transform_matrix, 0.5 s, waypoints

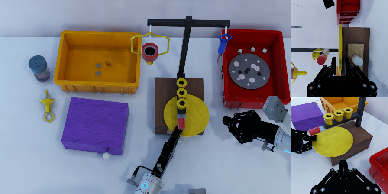R 512 -106 90, 42 82 -38, 89 -46 0, 0. L 485 19 64, 91 -42 1, 1 0 -100, 17. Camera 97 94 1056, 44 1 -90, 3 -100 0
right matrix: 0.175 0.889 0.422 0.512 0.333 -0.457 0.825 -0.106 0.927 -0.004 -0.376 0.090; gripper: 0.000
left matrix: -0.417 0.010 0.909 0.485 -0.909 0.002 -0.417 0.019 -0.006 -1.000 0.009 0.064; gripper: 0.017

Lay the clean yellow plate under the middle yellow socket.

right matrix: 0.176 0.889 0.422 0.512 0.333 -0.457 0.824 -0.106 0.926 -0.004 -0.377 0.089
left matrix: -0.409 -0.036 0.912 0.451 -0.912 -0.021 -0.410 0.043 0.034 -0.999 -0.024 0.067; gripper: 0.034
